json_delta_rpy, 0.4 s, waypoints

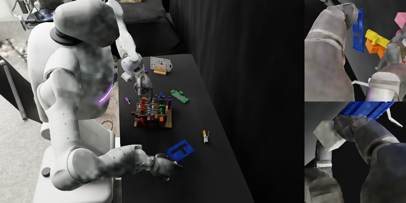R 428 -325 75, 51 41 -76, -55 83 8, 13, tips -42 -84 194, -41 -105 195, -24 -78 97, -5 -82 91, 16 -87 80. L 307 9 178, -27 -85 -45, 60 21 -77, 48, tips -50 67 199, -48 124 199, -25 77 99, -5 79 94, 14 83 85. Camera 259 -829 1058, 8 68 -73, 99 -12 0

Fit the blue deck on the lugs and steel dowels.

{"right": {"position": {"x": 2.6, "y": 114.1, "z": 90.7}, "rotation": {"roll": 1.7, "pitch": 1.8, "yaw": 26.4}, "grip": 0.00, "thumb": {"thumb_x": -0.1, "thumb_y": 0.1, "thumb_z": 0.1}, "little": {"little_x": 0.0, "little_y": -0.1, "little_z": 0.0}}, "left": {"position": {"x": 76.5, "y": 81.0, "z": 1.0}, "rotation": {"roll": 13.9, "pitch": -14.8, "yaw": -20.8}, "grip": 0.52, "thumb": {"thumb_x": 0.0, "thumb_y": 0.2, "thumb_z": 0.0}, "index": {"index_x": 0.3, "index_y": -0.8, "index_z": -0.1}}}
